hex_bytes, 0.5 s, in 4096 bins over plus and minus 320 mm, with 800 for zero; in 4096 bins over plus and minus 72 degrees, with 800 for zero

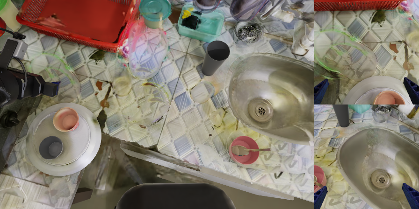R 520 632 104, -40 56 73, 86 -2 50, 103. L -312 647 278, 15 82 55, 96 0 -27, 103. Camera 859, 3 95 30, 100 -3 0

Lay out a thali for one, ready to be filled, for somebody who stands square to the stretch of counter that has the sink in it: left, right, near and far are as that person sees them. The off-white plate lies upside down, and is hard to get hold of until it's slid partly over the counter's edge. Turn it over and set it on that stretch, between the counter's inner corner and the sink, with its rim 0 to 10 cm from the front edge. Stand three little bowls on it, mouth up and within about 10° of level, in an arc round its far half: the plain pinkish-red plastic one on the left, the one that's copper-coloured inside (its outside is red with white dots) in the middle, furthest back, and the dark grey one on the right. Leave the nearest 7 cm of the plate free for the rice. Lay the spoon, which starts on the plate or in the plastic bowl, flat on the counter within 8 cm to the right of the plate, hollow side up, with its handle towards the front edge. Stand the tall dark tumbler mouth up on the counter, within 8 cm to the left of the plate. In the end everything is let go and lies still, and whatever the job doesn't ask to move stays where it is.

8A57B39AD6E49317F90006368388267A07E978BB64
